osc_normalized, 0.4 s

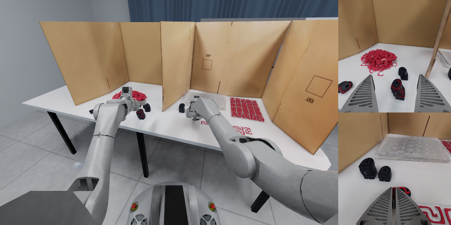R 558 -147 33, 76 -13 -64, -17 -98 -1, 5. L 521 238 157, 91 2 -41, 2 -100 -1, 118. Base. Camera -238 26 576, 84 0 -55, 0 -100 0

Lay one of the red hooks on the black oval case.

[0.001, -0.013, 0.003, -0.009, -0.005, 0.000, 0.72, 0.000, 0.000, 0.000, 0.000, 0.000, 0.000, -0.98, 0.000, 0.000, 0.000]
